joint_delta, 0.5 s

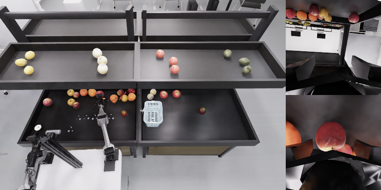R joints 14 154 -128 0 33 0, 624 -136 85, 58 13 -81, -24 97 -2, 85. L joints 3 0 2 6 14 -10, 182 312 276, 99 8 -15, -9 99 -9, 86. Camera -445 -565 1627, 60 -2 -80, -4 -100 0

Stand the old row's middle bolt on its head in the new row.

R602461524505759496501
